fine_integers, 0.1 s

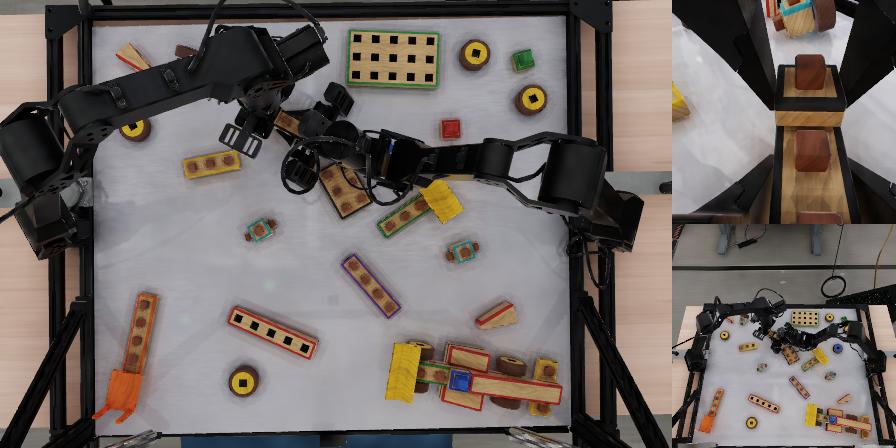R 180 74 13, 42 79 -45, 88 -48 -2, 31. L 194 99 44, 0 1 -100, -89 46 1, 31. Camera 0 -11 858, 0 0 -100, -1 -100 0
17991,7370,1308,-19759,-11649,-11989,3136,19443,9904,4422,-16266,26811,181,3083

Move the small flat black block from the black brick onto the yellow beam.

17929,7062,539,-20113,-12043,-11617,0,19439,9810,5191,-16226,26826,12,0
